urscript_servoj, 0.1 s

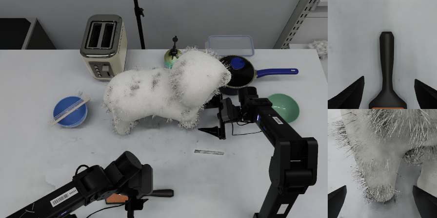R joints 3 113 78 -41 -68 -77, 387 -127 75, 3 94 -34, 100 -4 -1, 85. L joints -50 69 49 -47 16 35, 130 67 91, 0 -46 -89, -100 -1 1, 55. Camera 19 -19 895, 45 3 -89, 1 -100 -3
servoj([0.0477, 1.9698, 1.3694, -0.7168, -1.1901, -1.3521]) # right
rq_move(8) # right
servoj([-0.8679, 1.1995, 0.8543, -0.8260, 0.2800, 0.6078]) # left
rq_move(94) # left

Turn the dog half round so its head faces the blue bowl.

servoj([0.0633, 1.9682, 1.3424, -0.6460, -1.1970, -1.2997]) # right
rq_move(6) # right
rq_move(93) # left
